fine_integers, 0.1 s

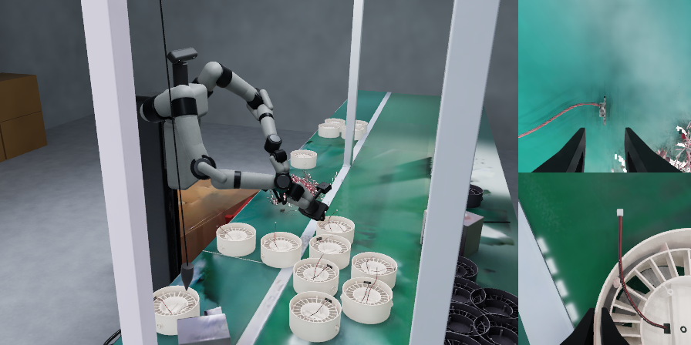R 578 -33 59, 31 62 -72, 88 -47 -2, 5. L 381 95 49, 0 0 -100, -82 58 0, 25. Camera 892 -1665 845, -31 89 -34, 94 33 0
57793,-3253,5890,-22195,-13281,-8849,462,38061,9473,4902,-14430,27866,-26,2543

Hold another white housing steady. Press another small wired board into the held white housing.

57964,-3316,5556,-22115,-13226,-8904,0,38061,9473,4902,-14430,27866,-26,2576
